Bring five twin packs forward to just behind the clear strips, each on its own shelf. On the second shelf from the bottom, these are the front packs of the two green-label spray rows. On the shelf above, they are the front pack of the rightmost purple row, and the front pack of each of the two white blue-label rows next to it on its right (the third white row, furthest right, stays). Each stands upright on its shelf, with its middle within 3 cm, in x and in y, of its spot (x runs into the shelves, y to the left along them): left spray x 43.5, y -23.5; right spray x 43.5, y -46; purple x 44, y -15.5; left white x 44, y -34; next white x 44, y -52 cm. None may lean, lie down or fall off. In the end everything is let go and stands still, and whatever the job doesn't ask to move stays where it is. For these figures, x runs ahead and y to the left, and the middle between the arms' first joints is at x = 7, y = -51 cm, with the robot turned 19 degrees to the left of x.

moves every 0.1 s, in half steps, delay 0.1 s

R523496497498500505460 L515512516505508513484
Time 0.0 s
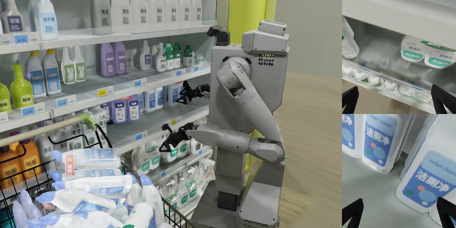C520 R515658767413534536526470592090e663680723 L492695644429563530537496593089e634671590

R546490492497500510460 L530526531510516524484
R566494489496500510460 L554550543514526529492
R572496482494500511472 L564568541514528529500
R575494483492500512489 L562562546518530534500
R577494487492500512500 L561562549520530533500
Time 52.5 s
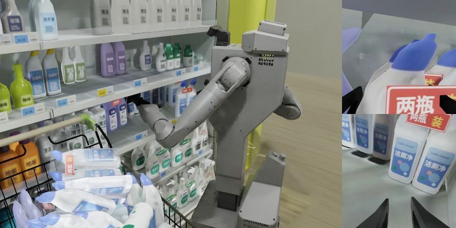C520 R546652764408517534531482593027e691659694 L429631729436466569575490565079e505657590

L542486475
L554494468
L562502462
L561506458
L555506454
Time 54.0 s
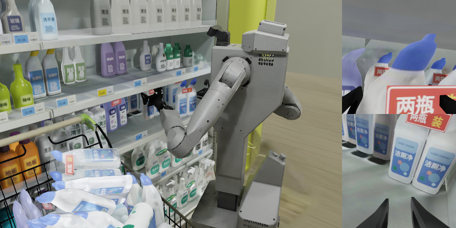C520 R546652764408517534531482593027e691659694 L467628705439458567577490563079e520655561

L554506463
L554506463
L554506463
L556508463497500499490
L558508462
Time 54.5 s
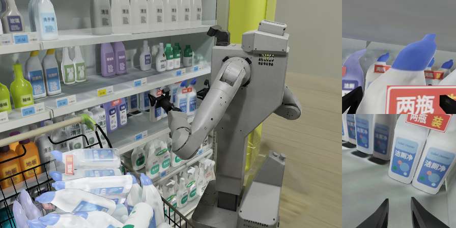C520 R546652764408517534531482593027e691659694 L479628696439459567577489564079e525651551

L562508462493500499490
L562508462490500497490
L552512468492500497490e538486461
L540516476493500499490e538494470
L523530487490498497490
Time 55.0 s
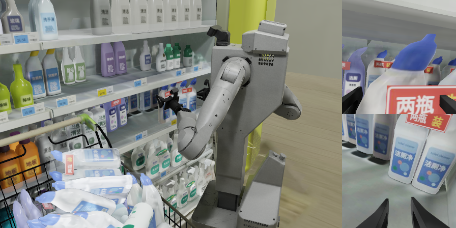C520 R546652764408517534531482593027e691659694 L491628687437462568576489564079e532646542

L514538497486498497490
L506536498487498501490
L506532498490500502490
L506526498494500500490e519508494
L503524497494498500490e518508497
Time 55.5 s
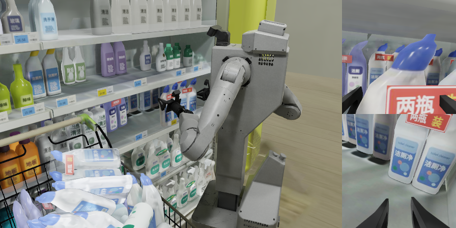C520 R546652764408517534531482593027e691659694 L493632687437466570576492564079e534647541

L504526499495498498490
L503524501495498498490
L502524499495498498490
L502524499495498498490
L502522499495500498490
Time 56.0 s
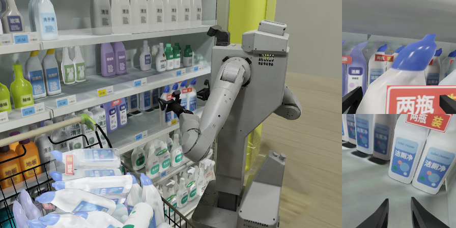C520 R546652764408517534531482593027e691659694 L493632687437465570576493565079e536647540

L500520500494500496490
L500518500494500496490
L500516500
L498512501
L498508501
L497506499
L500506500
L500504500
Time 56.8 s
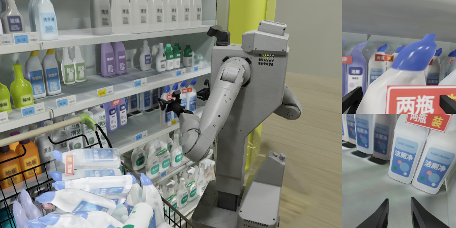C520 R546652764408517534531482593027e691659694 L493632687437466570576493565079e536647541

hold
L500502500500500500514
L500502500500500500509
L500500500500500500509
hold
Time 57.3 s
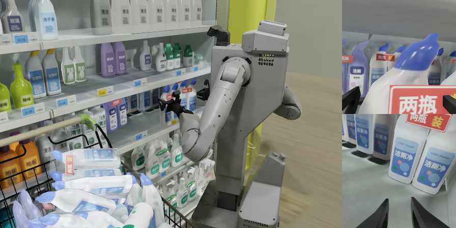C520 R546652764408517534531482593027e691659694 L493632687436466569575493566086e536647541

L503500503
L503500503
hold
L519500482
L535500463
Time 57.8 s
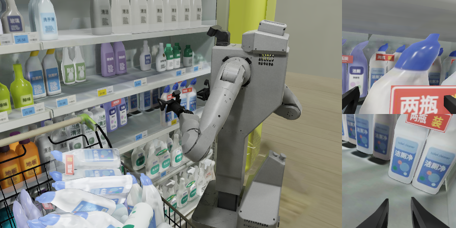C520 R546652764408517534531482593027e691659694 L493632687436466569575493565087e537645538

L546508443493500494500
L545512435487498488500
L500506440490496491500e515424445
L456504449493494494500e501432461
L406502447495492498500
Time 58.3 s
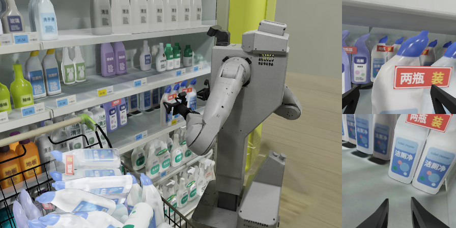C520 R546652764408517534531482593027e691659694 L498634674435475572575493565087e539631528

L386500446496494501500
L366496444496492506500
L359494444497488503500
L363496454499490503500
L367492458500492504500
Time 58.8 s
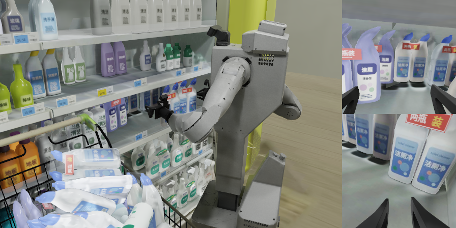C520 R546652764408517534531482593027e691659694 L470636663433479571573494568087e534618524

L363492460500492504500
L361490459501490504500
L363488460501490504500
L367490465501492502500
L392492472501494502500
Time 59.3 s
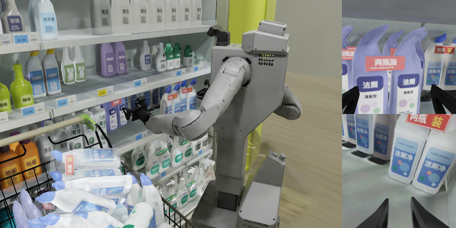C520 R546652764408517534531482593027e691659694 L439636655431479569571496570087e530618526

L412490475501492504500
L454492486503494501500
L481494497
L496494500
L497494499
